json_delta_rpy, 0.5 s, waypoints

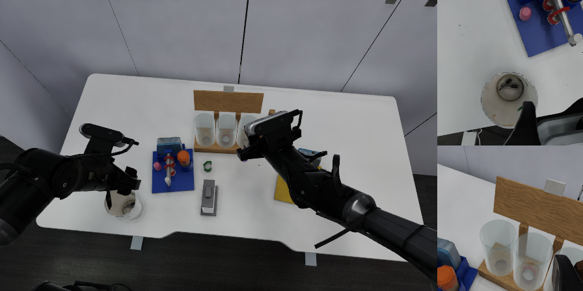R 395 -31 306, 76 43 -48, 48 -88 -2, 25. L 255 257 290, 31 -6 -95, -18 -98 0, 56. Camera 83 24 858, 42 4 -91, 9 -100 0

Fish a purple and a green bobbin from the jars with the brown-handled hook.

{"right": {"position": {"x": -19.8, "y": 8.5, "z": -60.4}, "rotation": {"roll": -0.8, "pitch": 1.4, "yaw": 0.5}, "grip": 0.14}, "left": {"position": {"x": 0.0, "y": 0.1, "z": -0.1}, "rotation": {"roll": 0.0, "pitch": 0.1, "yaw": 0.0}}}
